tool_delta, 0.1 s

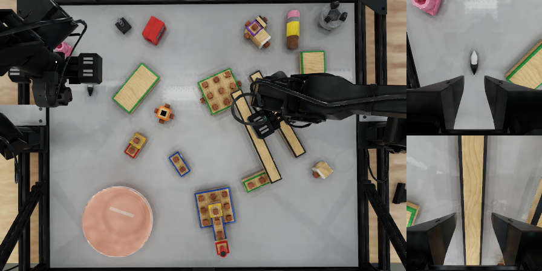R 194 679 65, 0 100 -1, -87 0 -50, 44. L -312 617 149, 0 100 1, 100 0 -2, 23. Camera 716, -1 100 1, 100 1 0

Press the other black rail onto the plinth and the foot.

R500499503501500499502 L500500500500500500501
